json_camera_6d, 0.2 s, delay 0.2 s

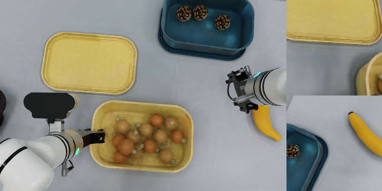R 201 -8 726, -4 2 100, 34 94 -1, 44. L -119 91 803, 20 -4 98, 98 1 -20, 25. Camera 857, 4 -26 -96
{"right": {"position": [0.201, -0.008, 0.726], "rotation": [0.938, -0.343, 0.047, 0.343, 0.939, -0.006], "gripper": 0.044}, "left": {"position": [-0.119, 0.091, 0.803], "rotation": [0.006, -0.999, -0.038, 0.981, 0.013, -0.195], "gripper": 0.025}}

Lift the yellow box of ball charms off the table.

{"right": {"position": [0.201, -0.008, 0.726], "rotation": [0.939, -0.342, 0.048, 0.343, 0.939, -0.006], "gripper": 0.043}, "left": {"position": [-0.117, 0.093, 0.807], "rotation": [0.005, -0.999, -0.038, 0.979, 0.013, -0.203], "gripper": 0.000}}
